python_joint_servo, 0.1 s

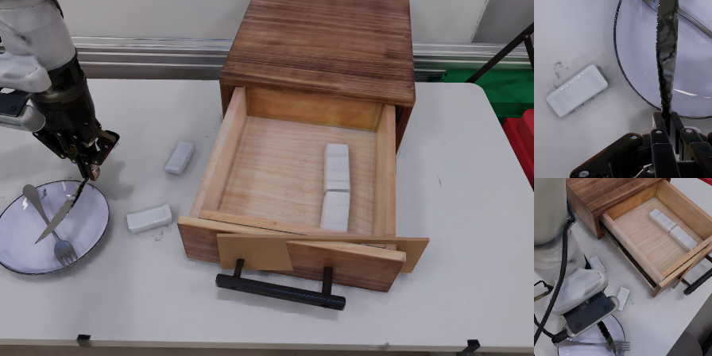R joints 52 40 157 -98 120 100 57, 394 235 89, -6 -1 -100, -22 98 0, 10. Camera 111 -216 607, 58 27 -77, 43 -90 0
arm.servo_j([0.902, 0.700, 2.747, -1.718, 2.090, 1.737, 0.994])
arm.gripper.move(0.010)

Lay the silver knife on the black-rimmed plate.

arm.servo_j([0.947, 0.662, 2.776, -1.754, 2.112, 1.793, 0.890])
arm.gripper.move(0.000)
